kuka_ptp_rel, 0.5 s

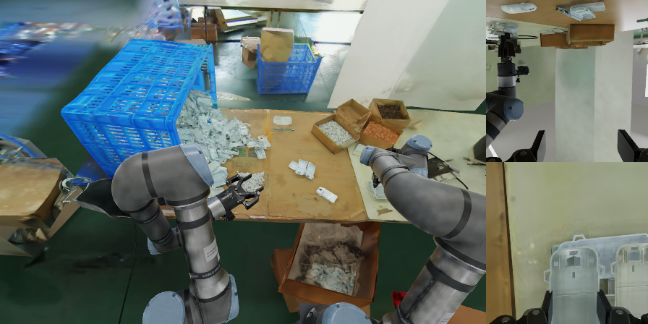R joints -110 -123 -90 -55 91 -18, 584 -600 52, 3 0 -100, -4 -100 0, 44. L joints -70 -126 -144 91 20 180, 451 4 224, 64 -77 0, 77 64 0, 71. Camera -61 47 982, 63 1 -78, 5 -100 2

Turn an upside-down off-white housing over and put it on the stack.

R: PTP_REL {A1 -0.01, A2 -0.35, A3 -0.03, A4 0.38, A5 0.01, A6 -0.03}
R: GRIP(57.5)
L: PTP_REL {A1 0.00, A2 -0.06, A3 -0.01, A4 0.00, A5 0.00, A6 0.00}
L: GRIP(70.2)
